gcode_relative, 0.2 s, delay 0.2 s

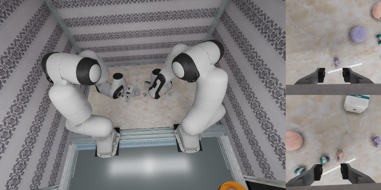R 357 -100 55, 1 0 -100, -41 -91 -1, 35. L 327 172 70, -1 0 -100, -25 -97 0, 36. Camera -191 -2 981, 49 1 -87, -5 -100 -5

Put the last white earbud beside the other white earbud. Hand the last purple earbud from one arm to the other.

T1 G91 G1 X0.3 Y3.8 Z-0.5 A0.0 B0.3 C-0.5 S37.3
T2 G91 G1 X0.2 Y-2.5 Z-5.4 A0.1 B-0.1 C-0.2 S38.0
